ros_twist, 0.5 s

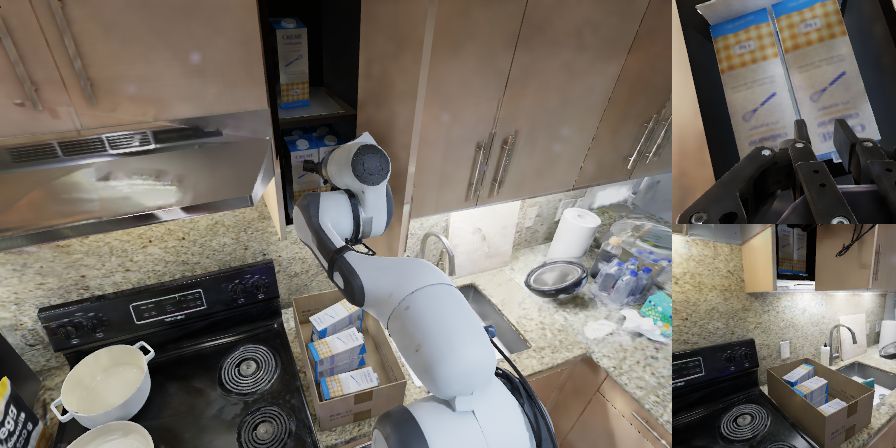R 595 34 766, 88 9 -46, 2 97 24, 26. Camera -253 157 1198, 81 -15 -57, -18 -98 -1

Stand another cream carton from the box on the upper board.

twist: {linear: {x: -0.022, y: -0.009, z: -0.238}, angular: {x: 0.26, y: 0.48, z: -0.34}}
gripper: {position: 0.026}
